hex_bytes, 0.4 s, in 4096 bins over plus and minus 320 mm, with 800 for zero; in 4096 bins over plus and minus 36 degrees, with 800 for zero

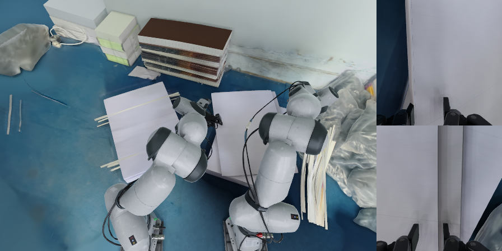R 561 1150 619, -35 94 0, 93 35 4, 35. L 180 1157 629, 70 71 3, 71 -70 2, 37. Camera 1237, 0 88 47, 100 1 0

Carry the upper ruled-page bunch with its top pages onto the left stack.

7598517D49C17E47F55DD80B8237C48087FC80BFFF
